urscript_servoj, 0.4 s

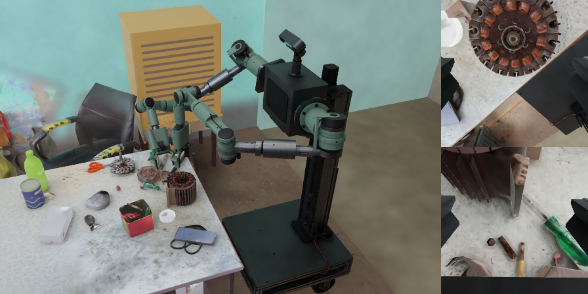R joints 141 -72 -97 -62 68 99 -68, 621 -155 114, -5 63 -78, 100 7 -1, 75. L joints -3 104 -21 -49 -81 97 -32, 565 -35 217, 0 1 -100, -70 -71 -1, 75. Torso joints 643. Base. Camera 915 1459 1343, -28 -78 -56, -94 34 0
servoj([2.4656, -1.2602, -1.6927, -1.0839, 1.1873, 1.7218, -1.1844]) # right
rq_move(0) # right
servoj([-0.0513, 1.8140, -0.3702, -0.8601, -1.4114, 1.6953, -0.5549]) # left
rq_move(0) # left
set_torso([0.643])
set_base([0.000, 0.000, 0.0000])

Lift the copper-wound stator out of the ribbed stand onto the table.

servoj([2.4679, -1.2659, -1.7074, -1.0587, 1.1962, 1.6840, -1.2069]) # right
set_base([0.000, 0.000, 0.0003])
